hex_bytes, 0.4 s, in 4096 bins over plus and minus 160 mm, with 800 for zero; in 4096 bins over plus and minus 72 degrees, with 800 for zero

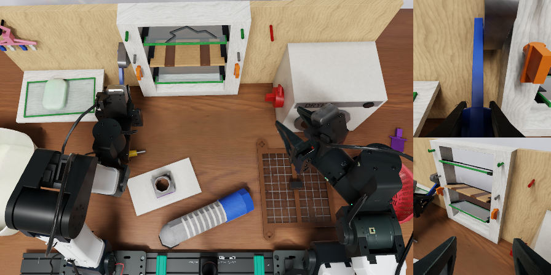R 161 612 251, -54 20 82, 83 0 55, 48. L -208 782 401, -2 14 99, 100 -1 3, 20. Camera 914, 0 94 33, 100 0 0

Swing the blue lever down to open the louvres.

8008008008008008007A77A180D86F7F8828805CD6
